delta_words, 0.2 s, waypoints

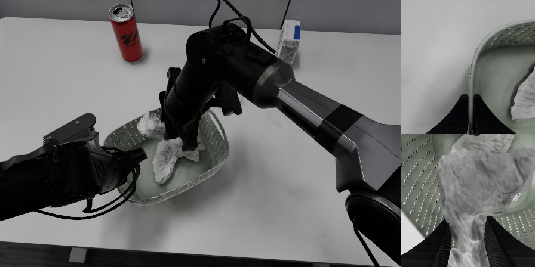R -55 521 276, -36 93 1, 21 9 -97, 27. L -155 555 201, -3 94 34, 89 -14 44, 3. Camera 678, 0 89 45, 100 0 0

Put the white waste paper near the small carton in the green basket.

R right 5 down 47 near 12 tipaway 4 ccw 11 tipright 11 close 27 L close 3
